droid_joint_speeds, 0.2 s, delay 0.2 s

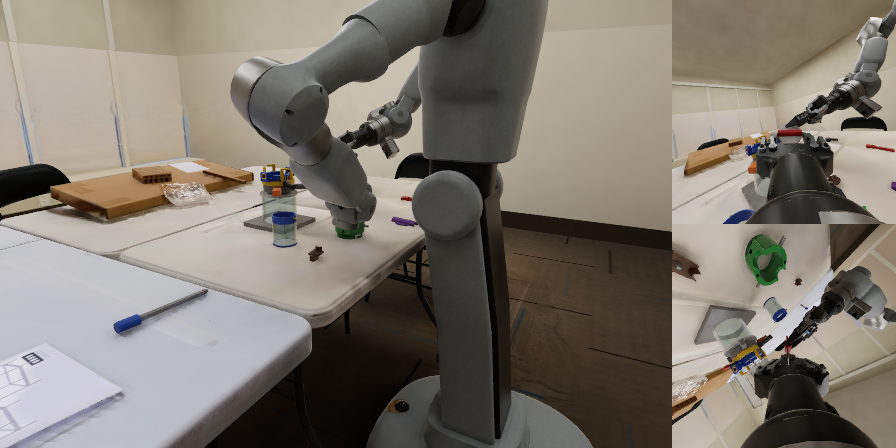R joints 31 38 -118 119 -71 -29 14, 392 -6 206, 40 88 -27, -65 48 59, 4. L joints 36 -32 68 -112 -17 -33 -43, 380 7 191, 71 -69 12, -67 -72 -16, 56. Camera -246 975 371, 49 -82 -29, -86 -51 0

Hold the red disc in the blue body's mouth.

[0.00, 0.00, 0.00, 0.00, 0.00, 0.00, -0.01, 1.00, 0.00, 0.00, 0.00, 0.00, 0.00, 0.00, 0.00, 0.32]
